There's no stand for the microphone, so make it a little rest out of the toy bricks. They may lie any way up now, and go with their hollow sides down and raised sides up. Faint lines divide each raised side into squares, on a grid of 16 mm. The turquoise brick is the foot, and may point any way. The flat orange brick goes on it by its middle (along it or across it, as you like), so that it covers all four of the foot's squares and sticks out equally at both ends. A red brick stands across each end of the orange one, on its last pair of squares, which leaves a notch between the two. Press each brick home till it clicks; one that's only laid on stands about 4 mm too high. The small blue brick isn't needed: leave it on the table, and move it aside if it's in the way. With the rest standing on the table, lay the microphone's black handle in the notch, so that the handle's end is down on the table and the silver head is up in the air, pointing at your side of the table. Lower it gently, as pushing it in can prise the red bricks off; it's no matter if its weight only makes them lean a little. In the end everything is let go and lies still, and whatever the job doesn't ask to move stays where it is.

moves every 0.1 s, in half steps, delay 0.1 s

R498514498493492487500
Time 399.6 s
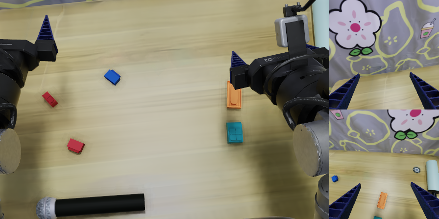C574 R544669324479560577597503524104e565661221 L433668339504528596600499496103e436662209

R496530496488484475500
R494534498486480471500e557482543
R494536496484480473500e566476550
R494534496482480472500
R492534495482478472500
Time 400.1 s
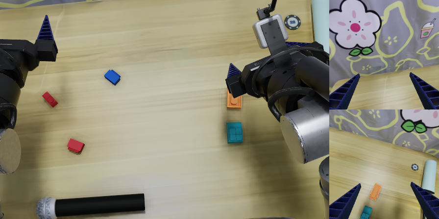C574 R544676323484573567591486538104e574658229 L433668339504528596600499496103e436662209

R492532497484476475495e530476549
R494534496484478475495e530472547
R498534496482478474494
R494534496482476476500
R498532498482476478495
